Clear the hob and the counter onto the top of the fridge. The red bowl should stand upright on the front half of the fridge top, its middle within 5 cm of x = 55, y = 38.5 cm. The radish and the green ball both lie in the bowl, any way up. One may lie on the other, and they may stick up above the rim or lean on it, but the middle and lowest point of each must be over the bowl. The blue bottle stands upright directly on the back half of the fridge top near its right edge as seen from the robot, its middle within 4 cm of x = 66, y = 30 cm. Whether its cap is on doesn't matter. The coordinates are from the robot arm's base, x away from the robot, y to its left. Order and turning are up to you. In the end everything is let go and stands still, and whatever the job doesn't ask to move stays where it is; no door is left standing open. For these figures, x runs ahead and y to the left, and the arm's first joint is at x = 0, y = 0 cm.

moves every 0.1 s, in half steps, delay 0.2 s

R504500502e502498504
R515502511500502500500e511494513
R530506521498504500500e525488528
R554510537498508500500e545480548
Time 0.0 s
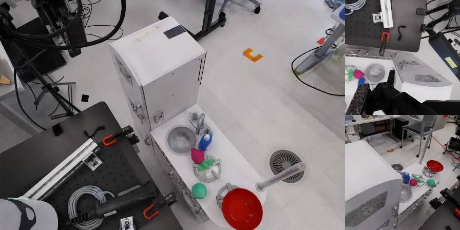C562 R448579335478597506434481573088e388502237

R582518552498512500500e565474568
R607528564496516500500e587472590
R630542573494520501500e609474608
R649558582490522501500e629482622
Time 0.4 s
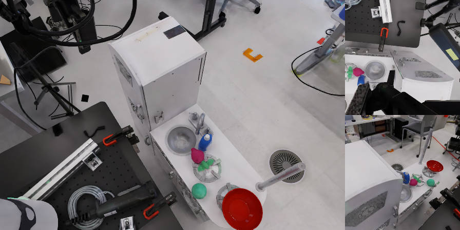C562 R454580339478597507436480574088e393501242

R663576586490524501500e646494632
R678598589490526501500e659510641
R687620586490528501500e671530644
R695644579488528501500e679552643
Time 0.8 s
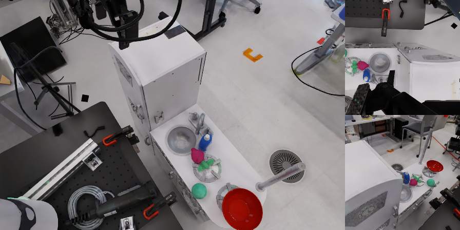C562 R472588350479597508444482581088e408498256

R698666571488530501500e683574641
R697688561488530501500e686600632
R643642546490522501500e636582595
R638656536490522499500e633598585
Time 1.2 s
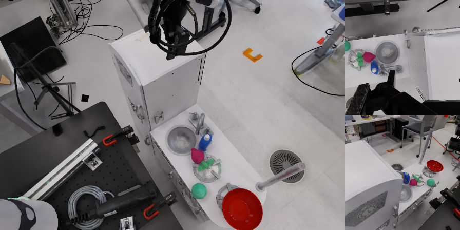C562 R499609359479598507456485588088e430504274

R637672527492524497500e628616578
R646702514490526497500e634638573
R644736498490526497500e637664569
R608680497492520499500e601632550
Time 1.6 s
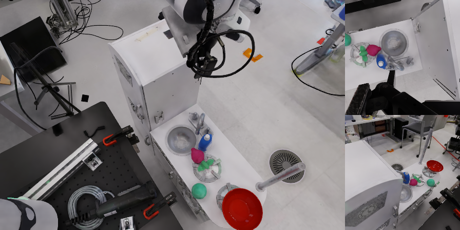C562 R518634363479598505466488593088e450517287

R599688488492520497500e593640541
R589690481492520497500e582646532
R585706467491522495500e577660525
R576720456489522495500e570670517
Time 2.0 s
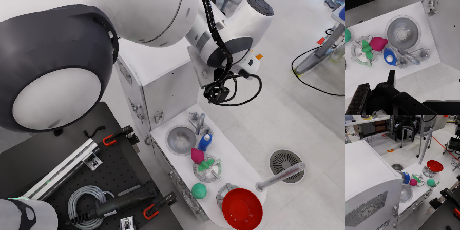C562 R534667360479598503477492597088e467540294

R563720447489520495500e559672510
R549702449491518495500e547662505
R538674454493516495500e532642501
R530640463493512495500e522618498
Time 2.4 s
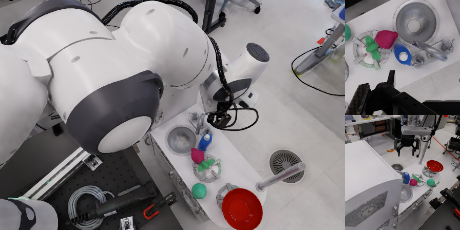C562 R541699351480598500487497599088e476560296

R525604471495510494500e514592497
R522566482495508494500e508564497
R519534490497506494500e504536498
R518512496498504496500
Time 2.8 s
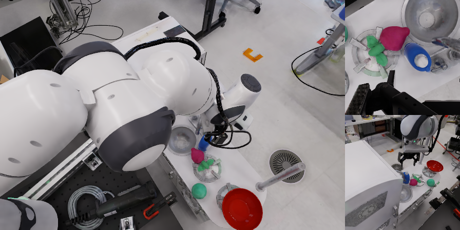C562 R542717346480598500491499600088e479574296

R516502498
R512500497
R507502493
R503504492
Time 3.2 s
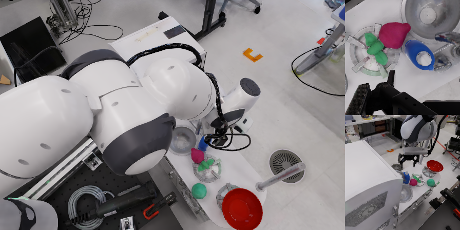C562 R544719346482598500493498600088e479578296

R503504492
R501502494
hold
hold
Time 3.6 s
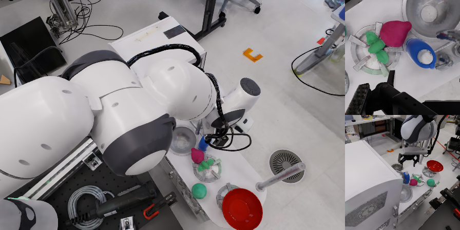C562 R545719345482598499493499600088e479578296

hold
hold
R493528507504500504490
R487558511511500507490
R485568514513500509492
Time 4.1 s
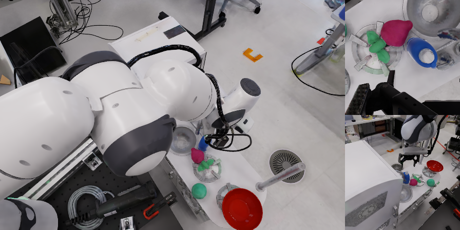C562 R545720345482598499494500600087e480579296

R485578514511500509500
R489574513511498505500
R491562515508496503500
R492552517508496501500
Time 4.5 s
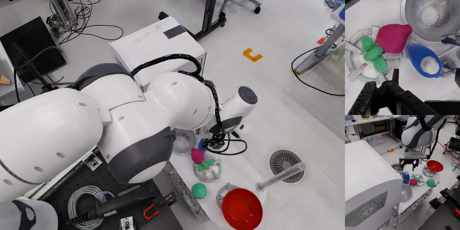C562 R542729345480598501495498600078e480586295

R496540517508496501500
R498530516506496501500
R498524516506496501500
R497522514506496501500
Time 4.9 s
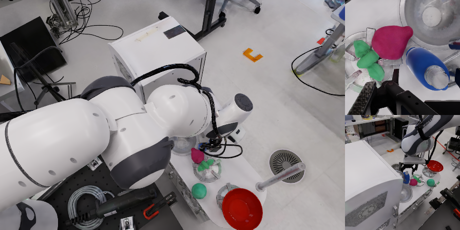C562 R541736345479598502496497600078e479594294

R495520515506496501500
R493520513504494502500
R491520513504494502500
R493516513504494502500
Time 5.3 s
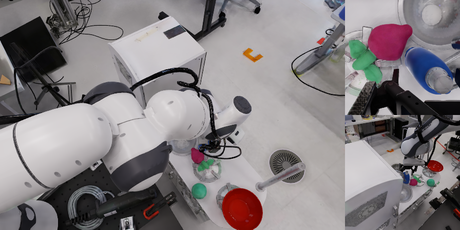C562 R541740346479598503496496600078e478598294

R493510513504494502500
R495504511504494502500
R495502511504494502500
R495500511504494502500
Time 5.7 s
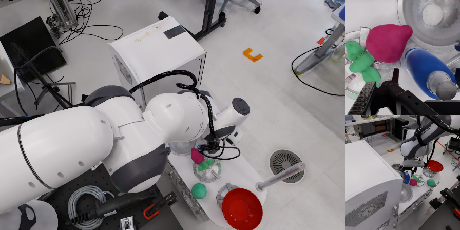C562 R540742346479598503496496600078e477601294

R495500511504494502460
R495500509504496502460
R495500507502498502460
R496500504502500502460
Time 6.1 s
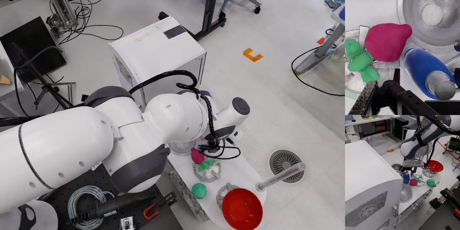C562 R540742347479598503494495600070e477601294

R498500504502502502460
R498500502502502500460
R498500502502500500460
R498500502500500500460
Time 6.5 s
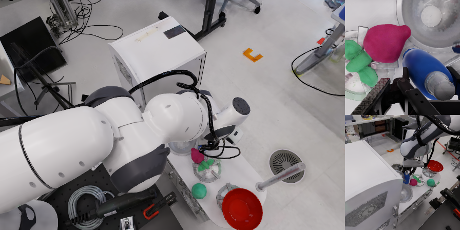C562 R540742347478597504494494600054e477602294

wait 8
R502476500
R506452495
R509408491
R515366484
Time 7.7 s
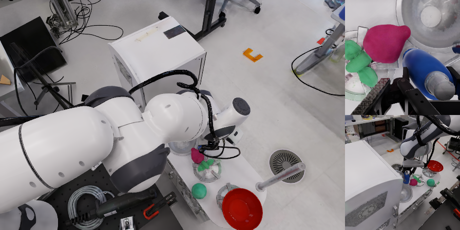C562 R540742347478597504493494600053e477600294

R509330471
R501360466
R489354451
R477352448
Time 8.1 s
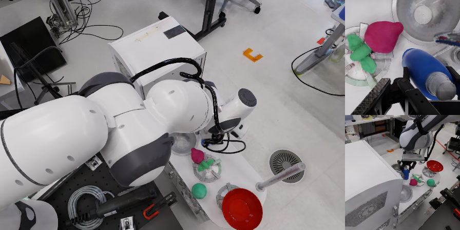C562 R544725349479598505493493600052e479587294

R469340449
R464326461
R464364465
R457362474
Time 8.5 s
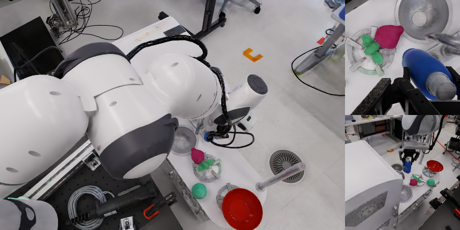C562 R544706348479598505494493600052e480568293

R450362487
R446350501
R444340520
R441336532
